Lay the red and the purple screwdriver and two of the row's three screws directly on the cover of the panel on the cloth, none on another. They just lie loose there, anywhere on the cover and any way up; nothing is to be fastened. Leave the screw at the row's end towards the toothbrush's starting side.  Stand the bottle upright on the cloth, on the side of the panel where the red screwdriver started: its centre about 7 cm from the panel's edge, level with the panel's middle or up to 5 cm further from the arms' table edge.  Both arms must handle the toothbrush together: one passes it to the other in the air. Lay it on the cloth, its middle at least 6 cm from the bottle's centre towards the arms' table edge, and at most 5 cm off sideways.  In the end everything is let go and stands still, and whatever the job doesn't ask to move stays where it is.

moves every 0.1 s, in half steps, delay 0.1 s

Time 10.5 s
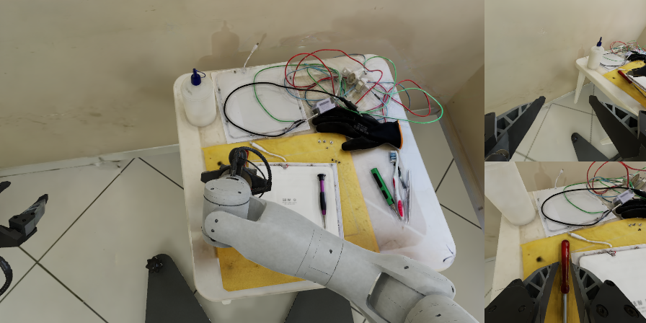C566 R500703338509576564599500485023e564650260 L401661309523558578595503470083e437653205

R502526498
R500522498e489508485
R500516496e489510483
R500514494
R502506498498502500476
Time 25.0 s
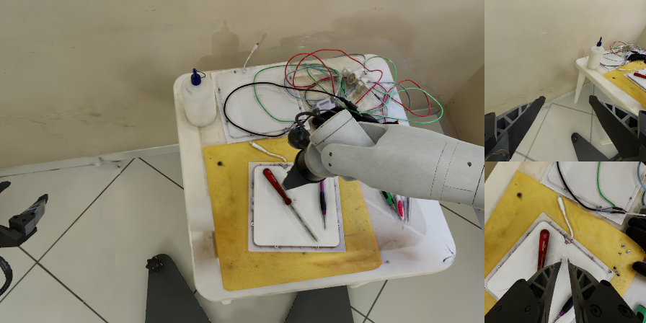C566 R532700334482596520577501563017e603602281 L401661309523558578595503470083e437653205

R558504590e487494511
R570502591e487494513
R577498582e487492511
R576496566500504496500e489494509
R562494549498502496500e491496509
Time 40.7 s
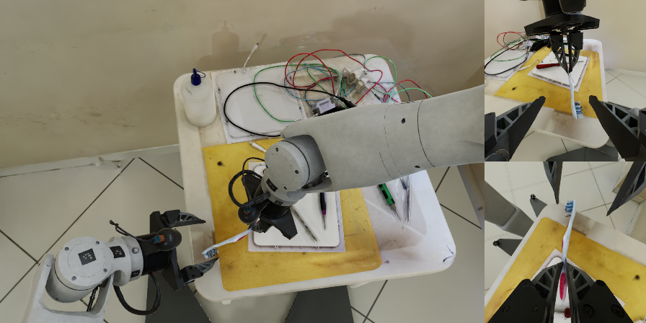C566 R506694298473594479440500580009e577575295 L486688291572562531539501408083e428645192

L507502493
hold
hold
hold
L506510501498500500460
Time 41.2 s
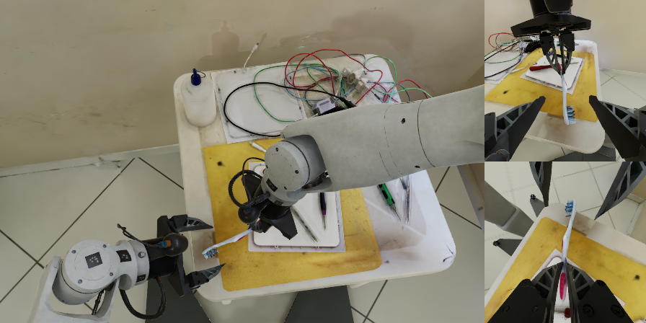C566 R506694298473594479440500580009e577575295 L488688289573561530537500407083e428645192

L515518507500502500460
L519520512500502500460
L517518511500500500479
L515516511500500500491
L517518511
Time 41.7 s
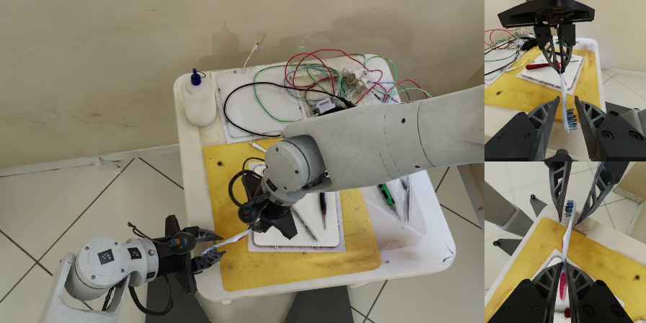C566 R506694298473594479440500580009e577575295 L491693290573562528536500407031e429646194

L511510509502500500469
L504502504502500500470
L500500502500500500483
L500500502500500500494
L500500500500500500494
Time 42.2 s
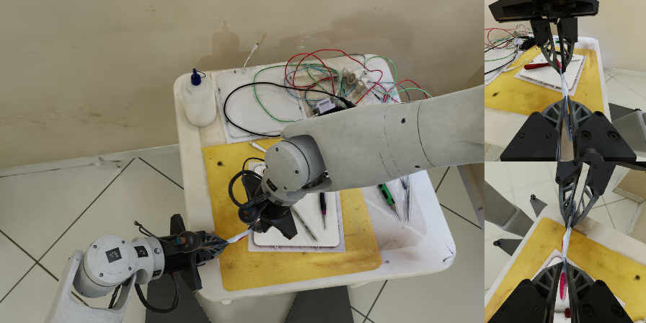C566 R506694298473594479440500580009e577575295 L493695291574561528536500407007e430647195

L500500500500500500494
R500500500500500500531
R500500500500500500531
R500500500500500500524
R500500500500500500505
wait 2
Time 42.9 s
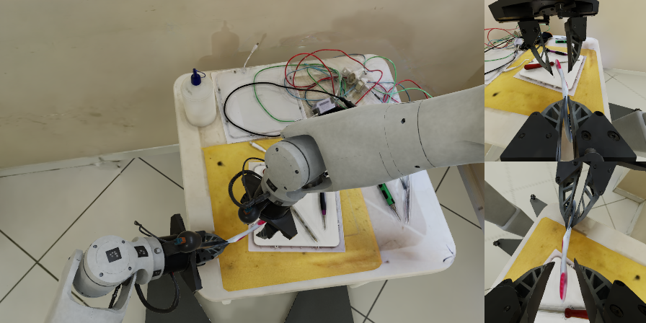C566 R506694298473594479440500580039e577574294 L493695291574561528536500407007e431647194

hold
R506490500 L502508498498492498494
R512480501 L501516494496482498494
R518476502 L503520488494472497494
R520476502 L505518486492468497494
R524480502 L504516482492466495494
R524482504 L505514484493466493494
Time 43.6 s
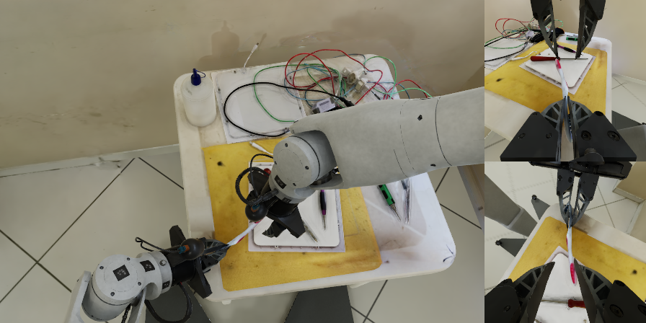C566 R509690298473594479440500580039e580571293 L493699290568562540554496416007e438646186

R526488502 L502516482491466493494
R528490502 L502514482492466495494
R530492502 L503514484494464495494
R528492504 L504514482493464493494
R528492502 L508514481493466491494
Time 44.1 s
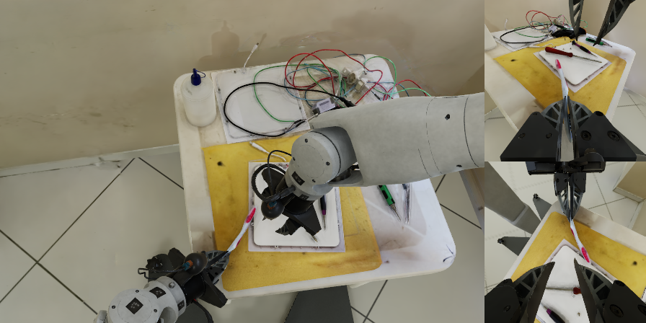C566 R516687298473594479440500580039e586569290 L493702287555561557577489437007e453641174

R528492502 L507514483493466491494
R530492502 L507518483495466490494
R530490503 L506520481495466490494
R528490504 L505524484495476492494
R526488504 L505524490498486496494
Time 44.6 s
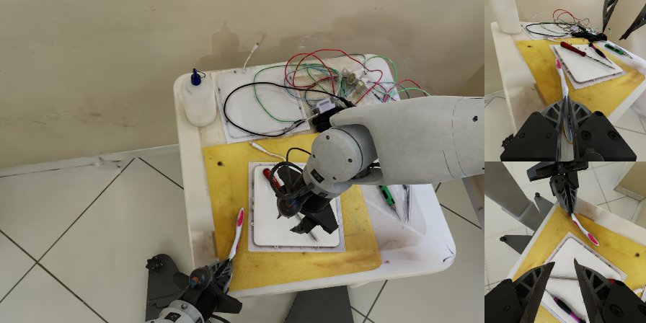C566 R523686299473594479440500580039e590567287 L494706284541560568591481462007e468635167

R516492501 L502516496498494498494
R514490501 L502506498498498498518
R516488501 L500500500500500500518
R516488503 L498500500500500500514
R516486503 L498488500
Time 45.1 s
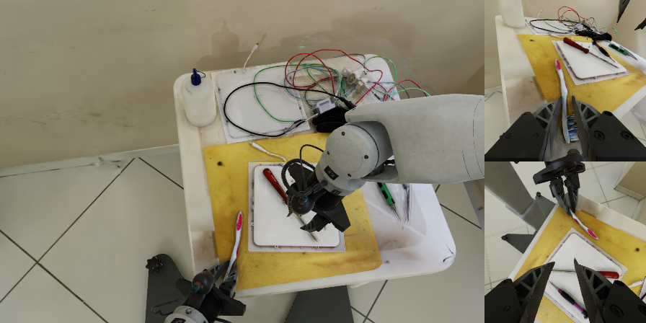C566 R528684299473594479440500580039e594565284 L495709283539560569592479466022e471634166

R520482500 L498476500
R522480502 L494472504502500500526
R522480502 L493474507500500500526
R524478502 L489476507500500500516
R522480502 L487476509
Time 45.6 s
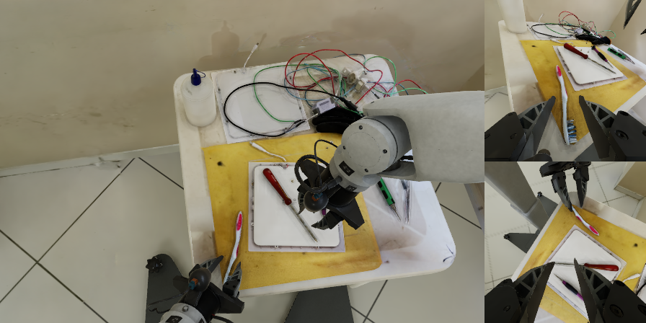C566 R533680299473594479440501580039e598562281 L494704285539560570592479467047e471633165

R512488503 L490488503
R504494502 L496494500
hold
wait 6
L500500506e496506504
L502500522502502500500e491518515
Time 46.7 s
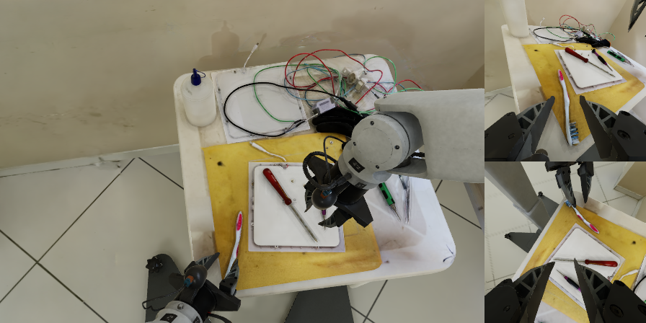C566 R535677300473594479440500580039e600561279 L492701285539560570592479467049e470634166

L504500548506502500500e483536532
L504498572510504499500e476552548
L504492594512504499500e469562565
L499486612514504499500e463568583
L495478629516506501500e456568600
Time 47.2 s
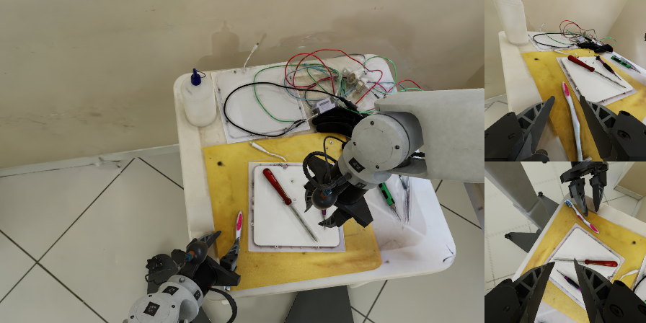C566 R535677300473594479440500580039e600561279 L493701300541556572591479464049e465643176

L484472642516504505500e451564614
L475458653517502507500e450556627
L469446657517502509500e449542635
L459434660517500509500e449528639
L451426655515498509500e451514637
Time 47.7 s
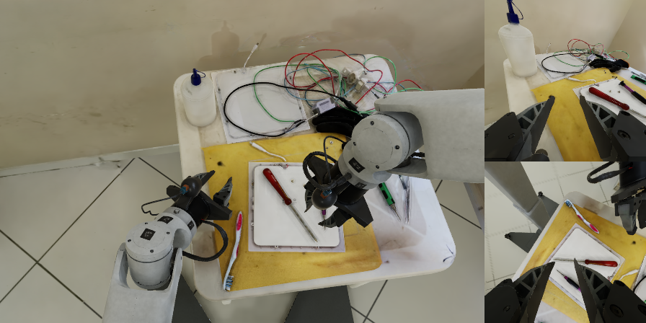C566 R535677300473594479440500580039e600561279 L487694334541549577591487460049e453656204

L446418645515496511500e454500628
L445412631515496511500e457490616
L447414613513496509500e464482601
L451424592511494507500e471480583
L464438569506496505500e479482562
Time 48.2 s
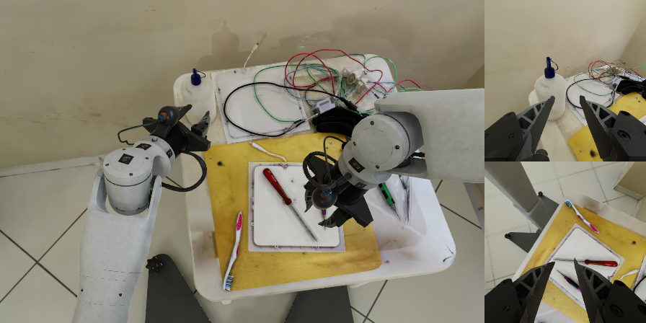C566 R535677300473594479440500580039e600561279 L474676365535544583593497462049e443656230

L477462542e487488537
L492480519e493494517
L498496504
hold
hold
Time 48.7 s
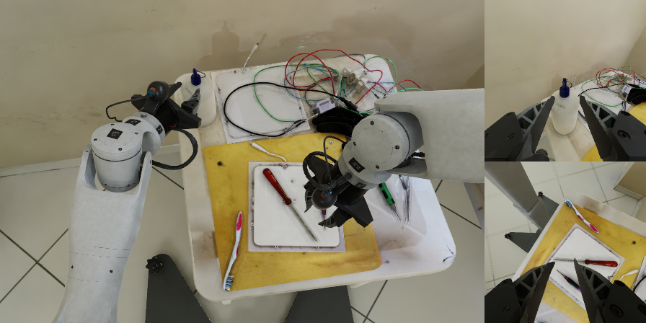C566 R535677300473594479440500580039e600561279 L470669372533543584593500463049e440653238

hold
L503506512
L508510521
L510510527
L512510525
L507506515
L507504513
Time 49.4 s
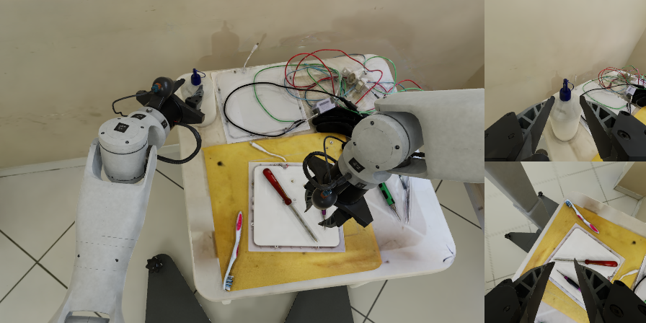C566 R535677300473594479440500580039e600561279 L472672376533543584593500463049e442652242

L507506517
L507506517
L507506517
L507504515
L509504513
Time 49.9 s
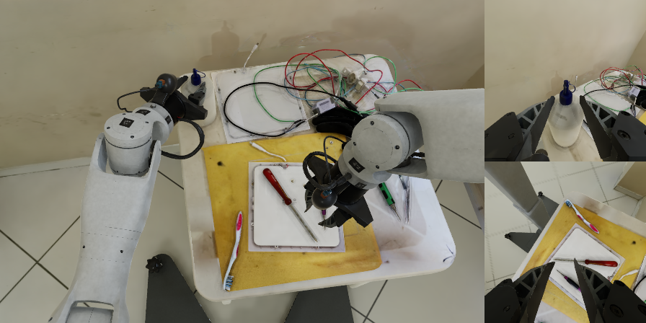C566 R535677300473594479440500580039e600561279 L473674380533543584593500463049e443652245

L507504513
L505502508502498500460
L502498504502498500460
L504500500500500500463
L502500500500500500478
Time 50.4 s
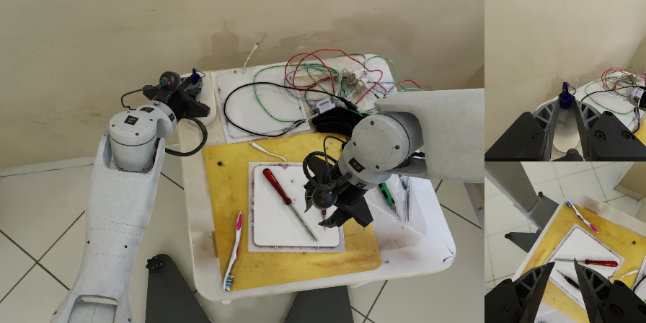C566 R535677300473594479440500580039e600561279 L473675382532542585593500464022e444651247

L502500500500500500478
L502500500500500500478
L502488500
L502476500
L500466502
L498464504
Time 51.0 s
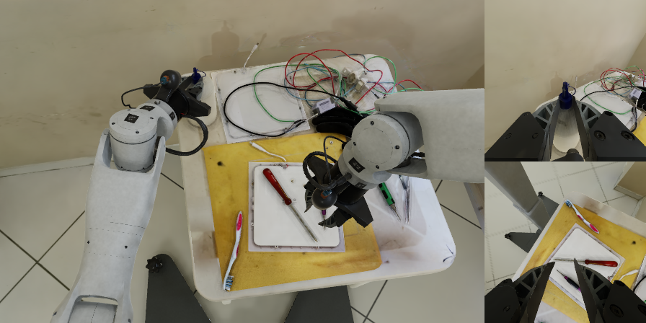C566 R535677300473594479440500580039e600561279 L474673381532543584593500464022e444651247

L496474504
L496486504
L496494502
L496494502
L496494502
L496494502
L498494502
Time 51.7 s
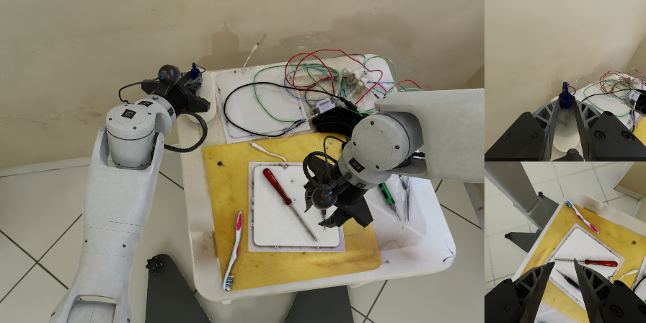C566 R535677300473594479440500580039e600561279 L474670381532543584593500464022e444651247

L500496502
hold
hold
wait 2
L501502488502504498490e493502489
L502506452502514498490e477508462
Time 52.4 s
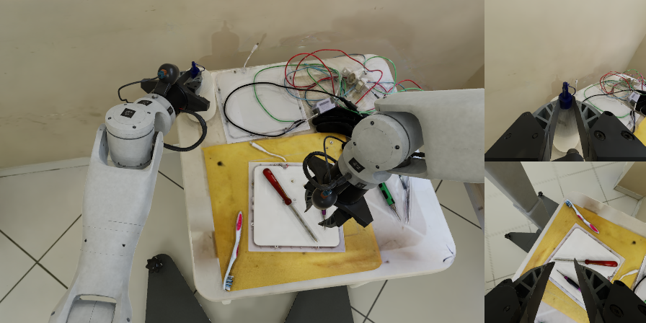C566 R535677300473594479440500580039e600561279 L474669381533542585593500464022e443651245

L506516403502526500490e456514423
L514520358502538500490e439510393
L531520321500548502490e432498377
L546514300498554504490e429484373
L556510299494554504490e436474387
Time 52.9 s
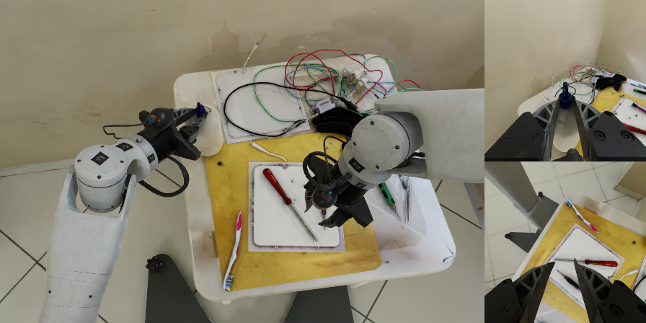C566 R535677300473594479440500580039e600561279 L480669351559539571577501436022e432652227

L550506325494546504490e451470412
L532504383496530504490e469476444
L512506449496512502490e486488475
L503506488
hold
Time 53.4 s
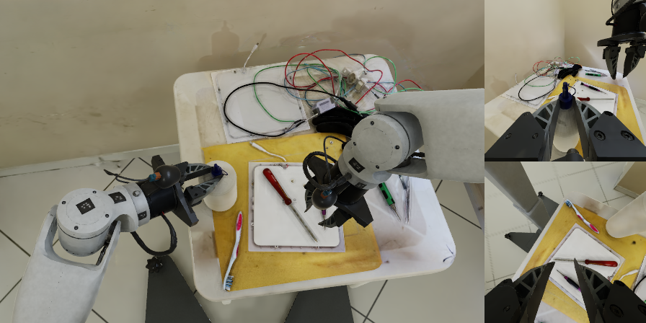C566 R535677300473594479440500580039e600561279 L489669321575542551556500417022e422647211

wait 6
L500512498
L500522498
L500524498
L500518500
L502512500
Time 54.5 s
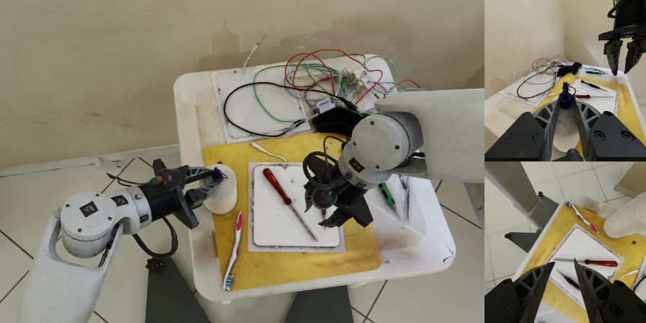C566 R535677300473594479440500580039e600561279 L489673321575542551556500417022e423647210

L502506500
L502502500500500500538
L500500500500500500538
L500500500500500500532
L500500500500500500512
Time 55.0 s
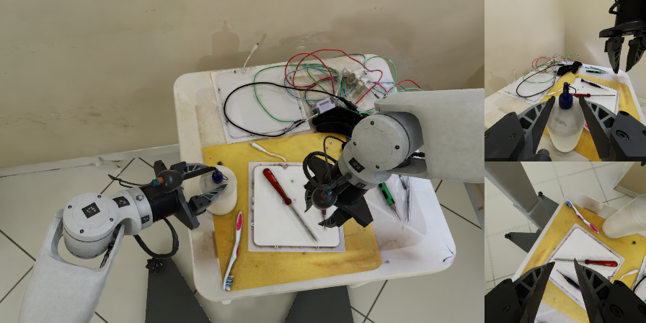C566 R535677300473594479440500580039e600561279 L489674321575543551556500417052e423647210

hold
hold
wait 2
L494492495
L485484491
L479482488
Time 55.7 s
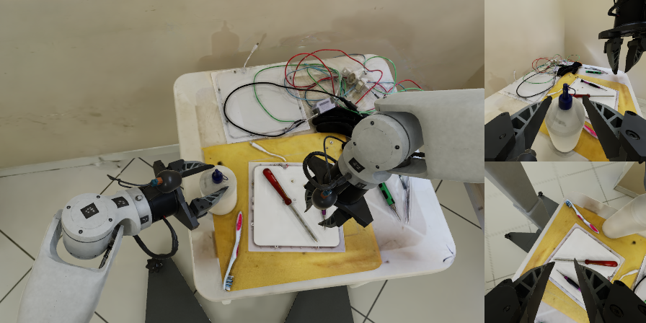C566 R535677300473594479440500580039e600561279 L488673321575542551556500417059e423647209

L479484486
L479484486
L479484486
L479484486
L479484486
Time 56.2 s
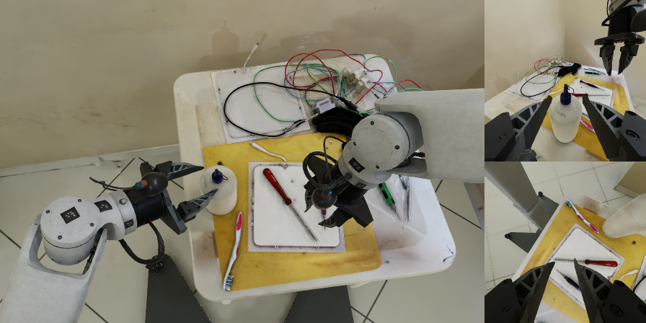C566 R535677300473594479440500580039e600561279 L484668317575542551556500417059e420645206

L479484486
L479482486
L479482486
L481484488
L487492493
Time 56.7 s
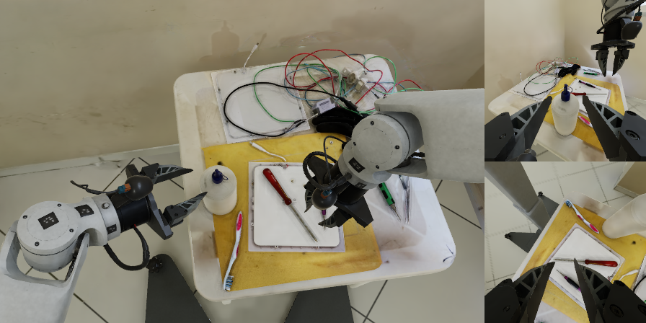C566 R535677300473594479440500580039e600561279 L479664314575542551556500417059e418642203

L496498496
hold
hold
hold
hold
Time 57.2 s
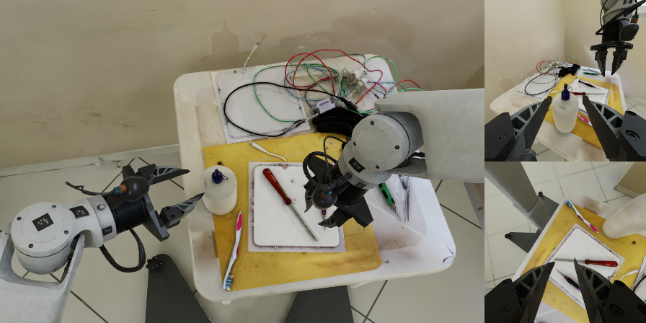C566 R535677300473594479440500580039e600561279 L478663314575542551556500417059e417642202

hold
hold
hold
hold
hold
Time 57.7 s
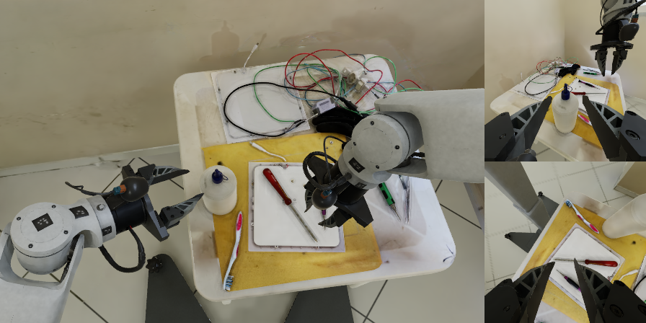C566 R535677300473594479440500580039e600561279 L478663314575542551556500417059e417641202

hold
hold
hold
hold
hold
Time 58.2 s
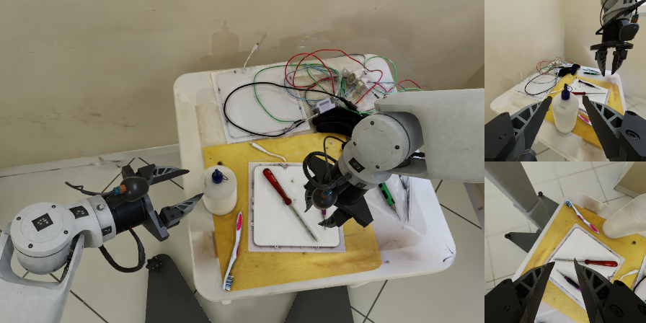C566 R535677300473594479440500580039e600561279 L478663314575542551556500417059e417641202

done
